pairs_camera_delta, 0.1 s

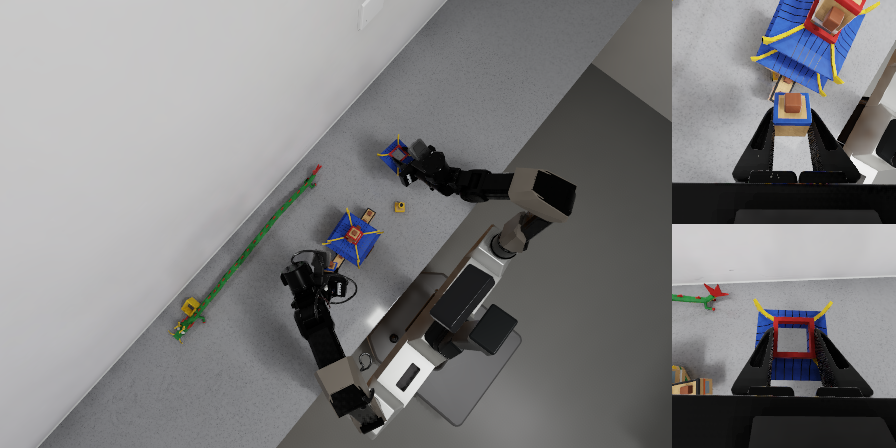R 186 -200 1138, -59 -53 61, 73 -68 11, 41. L -15 128 1085, 25 -37 89, 97 14 -22, 31. Camera 1303, 0 -17 -99

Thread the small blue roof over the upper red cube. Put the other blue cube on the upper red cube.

R: position x=+1 y=+30 z=-31 rotation rx=+0.3 ry=-0.9 rz=-2.7 grip=-41 | L: position x=+22 y=-37 z=-22 rotation rx=+13.0 ry=+2.1 rz=+6.1 grip=-31
